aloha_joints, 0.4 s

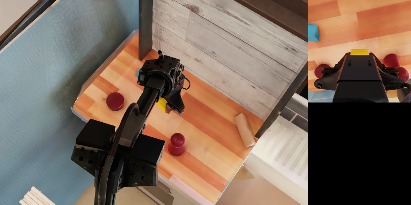R joints 21 32 2 2 54 30, 354 135 66, 1 1 -100, -17 -98 -1, 29. Camera 68 -60 842, 32 25 -91, 62 -78 0
[0.360, 0.558, 0.036, 0.034, 0.940, 0.516, 0.52]

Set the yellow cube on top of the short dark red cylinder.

[0.546, 0.584, -0.045, 0.017, 1.004, 0.686, 0.00]
